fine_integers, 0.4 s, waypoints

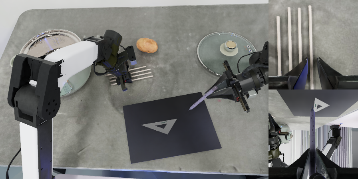R 316 -159 138, -21 88 -42, -97 -23 1, 9. L 439 101 14, 10 -40 -91, -96 -27 1, 14. Camera -3 6 720, 49 9 -87, 7 -100 -7
31610,-15944,13786,-17268,13763,11080,903,43914,10112,1370,22587,-17133,4856,1432

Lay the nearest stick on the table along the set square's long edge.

31599,-15950,13829,-17241,13781,11137,0,43900,10030,1222,22686,-17048,4811,1282
